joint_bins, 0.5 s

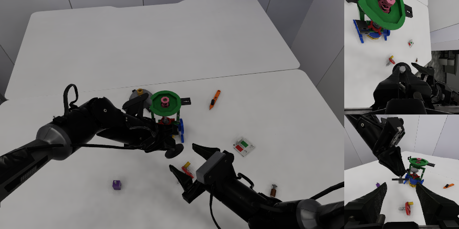R joints 56 96 -25 23 -53 -12, 271 -15 166, 76 61 -24, 63 -78 2, 69. L joints -31 97 -68 -41 44 4, 310 20 178, 14 -63 -77, -18 -78 60, 7. Camera 14 44 688, 60 -6 -80, -10 -99 0

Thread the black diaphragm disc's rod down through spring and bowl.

124 139 114 125 133 129 175 128 128 128 128 128 128 0
